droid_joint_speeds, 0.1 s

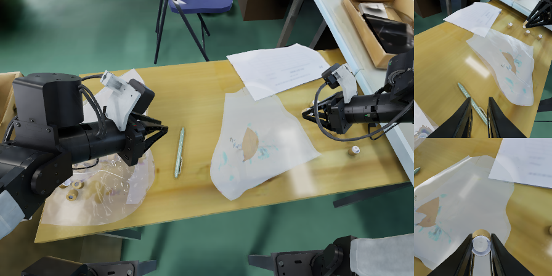R joints -23 93 59 -42 -43 -53, 337 -267 100, 42 56 -72, 63 -75 -21, 20. L joints -14 62 38 -17 34 12, 275 87 162, 48 -68 -55, -72 -66 20, 20. Camera 52 12 551, 45 -5 -89, -5 -100 3

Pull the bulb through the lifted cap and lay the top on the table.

[0.26, 0.05, -0.01, -0.15, -0.32, -0.48, 1.00, -0.16, 0.41, -0.35, 1.01, 0.21, 0.02, 0.80]
